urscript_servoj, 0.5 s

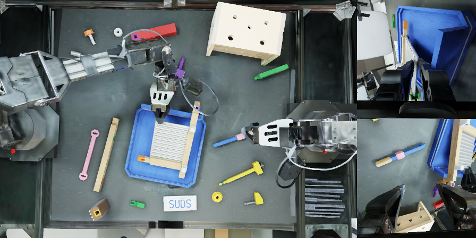R joints 1 -37 50 -1 53 -92, 3 -223 160, 1 39 -92, -8 92 39, 60. L joints 25 34 -7 -45 91 39, 31 39 95, -79 2 -61, 61 -5 -79, 7. Camera -4 -1 859, 5 -2 -100, 1 -100 2
servoj([0.0254, -0.6519, 0.8777, -0.0182, 0.9239, -1.6104]) # right
rq_move(0) # right
servoj([0.4409, 0.5953, -0.1151, -0.7936, 1.5813, 0.6743]) # left
rq_move(227) # left

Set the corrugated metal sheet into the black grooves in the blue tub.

servoj([-0.1199, -0.7898, 0.8367, 0.0458, 1.1253, -1.6561]) # right
rq_move(128) # right
servoj([0.4760, 0.5501, -0.1275, -0.7578, 1.6216, 0.6587]) # left
rq_move(232) # left
